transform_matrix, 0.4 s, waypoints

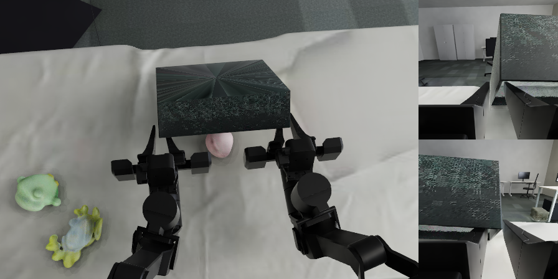R 547 -146 152, 100 0 0, 0 -100 2, 17. L 549 105 155, 100 -1 5, -1 -100 -2, 17. Camera 204 46 944, 37 -4 -93, -11 -99 0
right matrix: 0.000 0.002 1.000 0.547 0.016 -1.000 0.002 -0.146 1.000 0.016 0.000 0.152; gripper: 0.017
left matrix: -0.050 -0.006 0.999 0.549 -0.021 -1.000 -0.007 0.105 0.999 -0.022 0.050 0.155; gripper: 0.017

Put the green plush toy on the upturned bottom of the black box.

right matrix: 0.086 0.008 0.996 0.531 0.014 -1.000 0.006 -0.146 0.996 0.013 -0.087 0.130; gripper: 0.014
left matrix: 0.042 -0.007 0.999 0.534 -0.022 -1.000 -0.006 0.106 0.999 -0.022 -0.042 0.131; gripper: 0.014
